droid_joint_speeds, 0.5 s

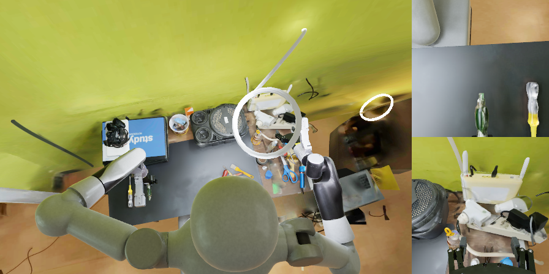R joints -18 44 15 -119 51 46 -4, 458 -332 212, 81 14 -57, 16 -99 -2, 69. L joints -91 64 126 -100 30 -42 -50, 279 325 70, -20 -2 -98, -9 100 0, 17. Camera 33 40 1360, 34 0 -94, -6 -100 -2

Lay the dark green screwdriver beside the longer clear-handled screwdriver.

[0.00, 0.00, 0.00, 0.00, 0.00, 0.00, 0.00, 0.00, 0.07, 0.07, 0.02, 0.10, 0.25, -0.13, 0.21, 1.00]
